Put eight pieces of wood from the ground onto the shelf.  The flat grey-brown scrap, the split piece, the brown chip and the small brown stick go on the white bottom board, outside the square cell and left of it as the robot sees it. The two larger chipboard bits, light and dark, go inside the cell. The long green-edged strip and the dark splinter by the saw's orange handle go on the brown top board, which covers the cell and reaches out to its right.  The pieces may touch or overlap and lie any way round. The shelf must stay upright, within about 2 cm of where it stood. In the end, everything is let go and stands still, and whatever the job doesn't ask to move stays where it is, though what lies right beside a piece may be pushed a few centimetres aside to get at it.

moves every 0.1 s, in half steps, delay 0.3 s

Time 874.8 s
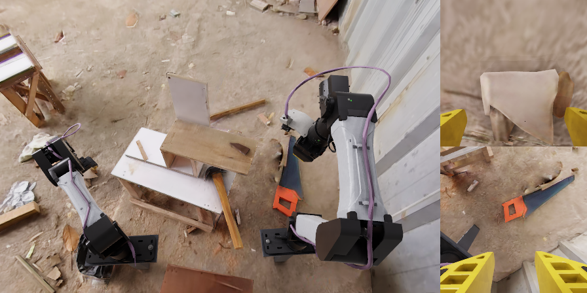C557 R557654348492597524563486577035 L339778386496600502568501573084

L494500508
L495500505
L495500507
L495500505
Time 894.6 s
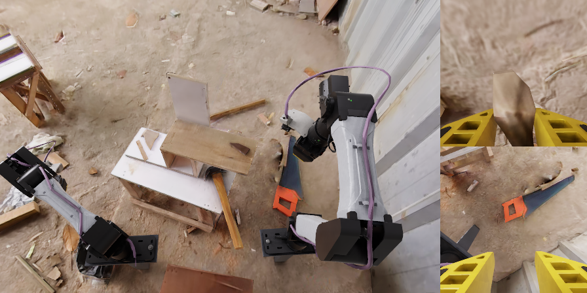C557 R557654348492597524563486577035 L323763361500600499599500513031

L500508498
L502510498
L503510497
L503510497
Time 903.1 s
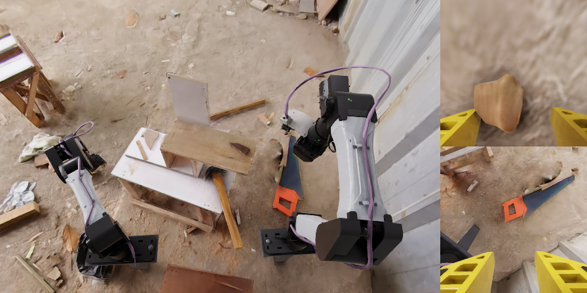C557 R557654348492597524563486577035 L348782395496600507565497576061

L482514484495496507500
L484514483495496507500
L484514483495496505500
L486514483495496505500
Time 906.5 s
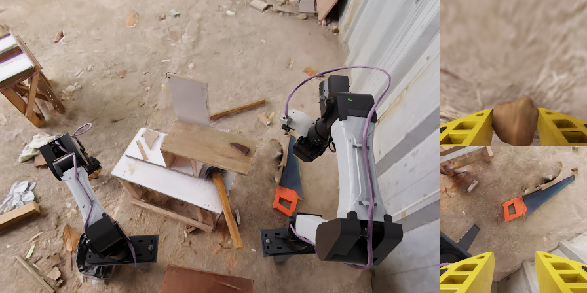C557 R557654348492597524563486577035 L348776387495600497563505577036

L484420549517502502490
L484420549517502502490
L482422549517502502490
L483430545515502505490
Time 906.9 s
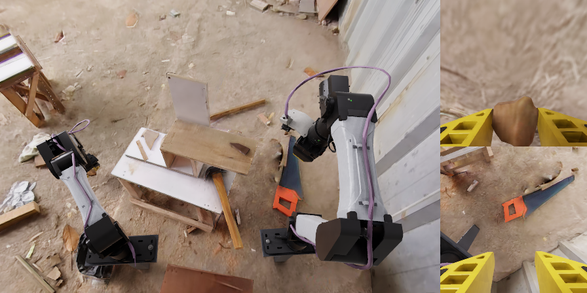C557 R557654348492597524563486577035 L347774388494600498563505577036

L488450536513502503490
L495472522507502503490
L502496508
L506510499
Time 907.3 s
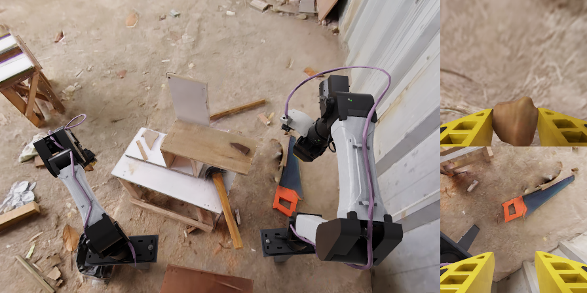C557 R557654348492597524563486577035 L345765393492600504563502578036

L503510497
L502510498
L502510498
L502510498
L502510498
L501510496
L501510496
L503510495
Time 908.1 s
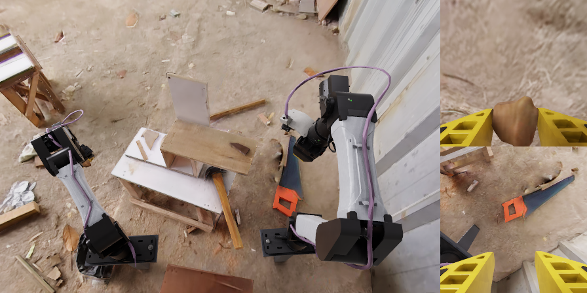C557 R557654348492597524563486577035 L344763394492600506563501578036

L513494495
L523478493
L549434489499510496490
L563380498505518497490
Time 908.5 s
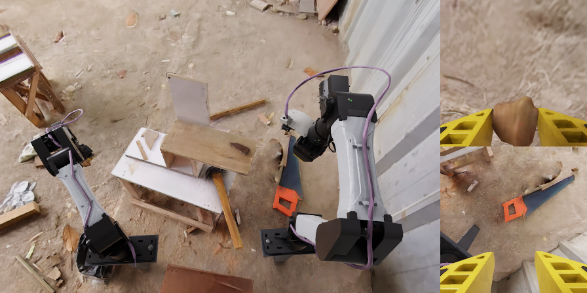C557 R557654348492597524563486577035 L344763395492599506563501578036

L566318520514530499490
L560286540523538501490
L569290532522546497490
L584312508514552491490
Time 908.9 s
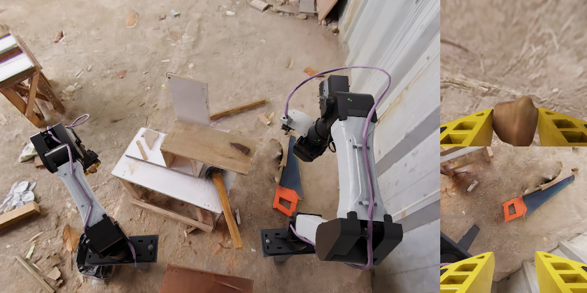C557 R557654348492597524563486577035 L356757387499600499568502574036

L599338486507558486490
L611348475504560483490
L622354470504562483490
L631356472506562482490
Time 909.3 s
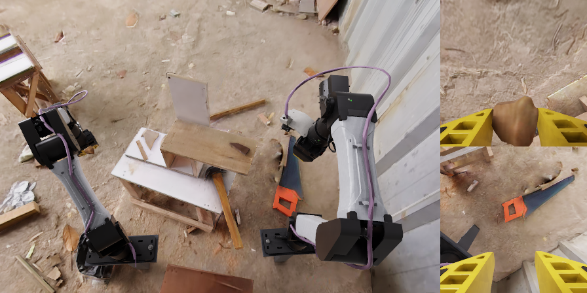C557 R557654348492597524563486577035 L365726393500600510583494556036

L644370467509562484490
L656384463509562484490
L666408454507558484490
L670422455507554484490
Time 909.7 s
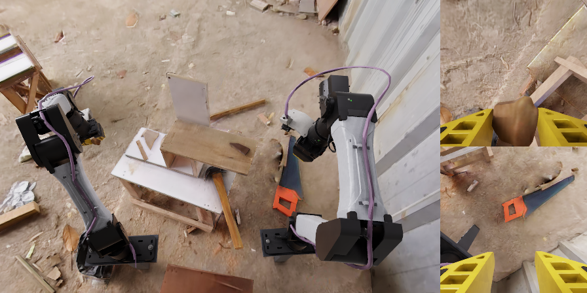C557 R557654348492597524563486577035 L383706391510599511595488529036

L672444453507548484490
L672458453507542486490
L656476457508530488490
L642490466510520490490
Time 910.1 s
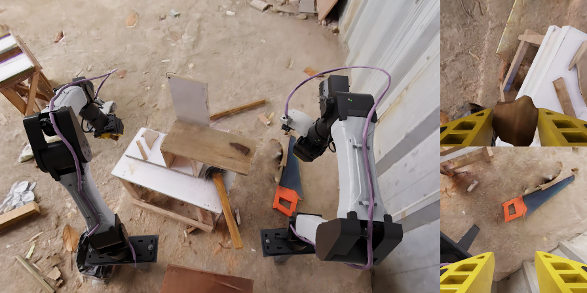C557 R557654348492597524563486577035 L409695386519598509598481500036

L608514480512508491490
L582534490513500493490
L553546498511496495490
L536546504511494495490
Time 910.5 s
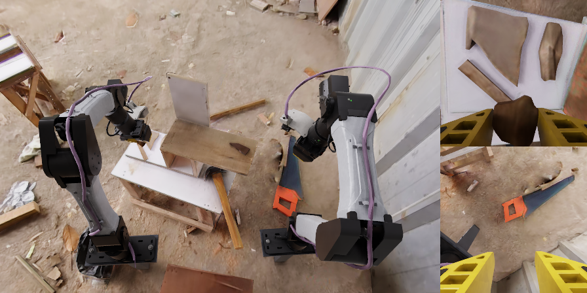C557 R557654348492597524563486577035 L433696378523597504596478483036

L520538508509494496490
L513536503505496497490
L508524500503498497514
L508516498503498497512
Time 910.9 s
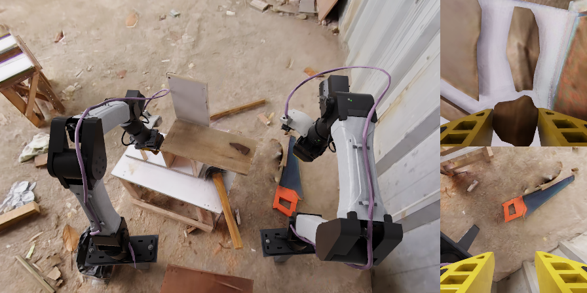C557 R557654348492597524563486577035 L439704376524597505596477483036

L506506499503500497509
L506504499
L505502497
L505502497
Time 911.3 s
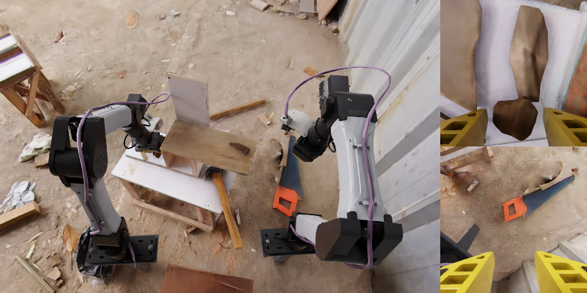C557 R557654348492597524563486577035 L440706376524597506596477484047

L505502497
L503502495
L501500496
hold
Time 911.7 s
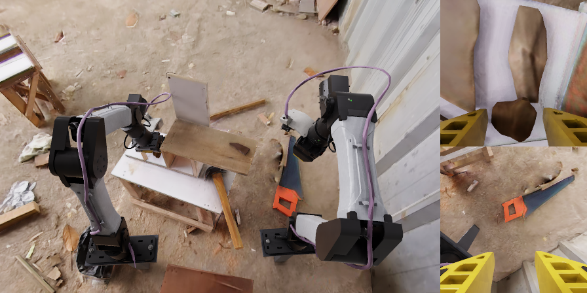C557 R557654348492597524563486577035 L440707376525597506596476484047

hold
hold
hold
L497486495496500501500
